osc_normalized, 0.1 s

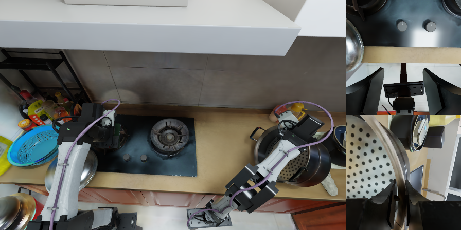R 243 -671 302, 45 -76 -46, -5 -54 84, 13. L 269 213 284, 48 -5 -87, -10 -100 0, 61. Camera -75 -40 873, 65 -4 -76, -6 -100 1

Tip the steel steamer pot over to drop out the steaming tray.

[0.003, -0.065, 0.007, -0.036, 0.008, -0.010, 1.00, 0.000, 0.000, 0.000, 0.000, 0.000, 0.000, -0.43]
